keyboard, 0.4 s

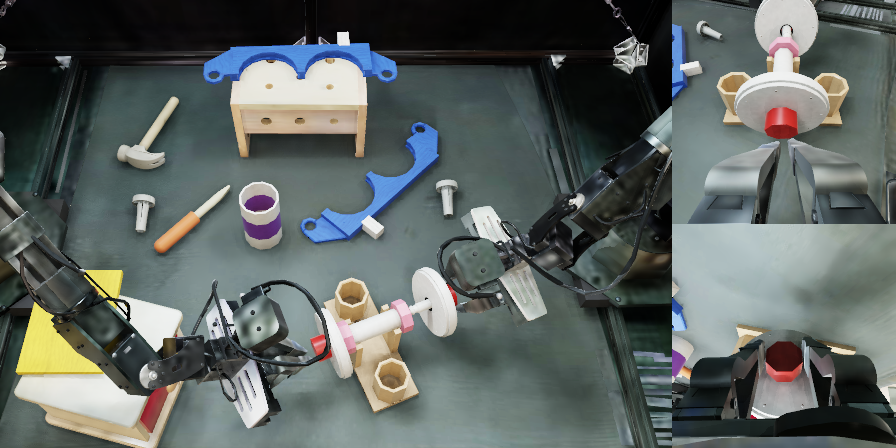R 169 776 400, -57 82 -3, 39 24 -89, 29. L -30 786 316, 75 57 33, 40 -1 -91, 6. Camera 857, 2 84 55, 100 -2 0

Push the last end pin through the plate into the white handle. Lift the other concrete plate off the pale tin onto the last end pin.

R> x13 L> x1
